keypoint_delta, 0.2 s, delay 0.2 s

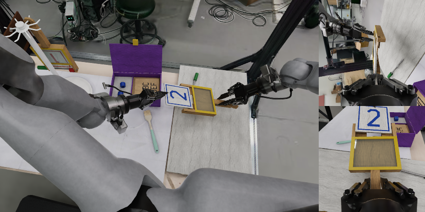R 249 776 428, -76 65 -3, -5 0 100, 22. L 25 690 419, 82 35 45, -34 93 -11, 4. Camera 872, 0 88 47, 100 0 0

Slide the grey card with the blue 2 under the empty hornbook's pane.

R500500500499500522501500478 L500514501504487504501495499
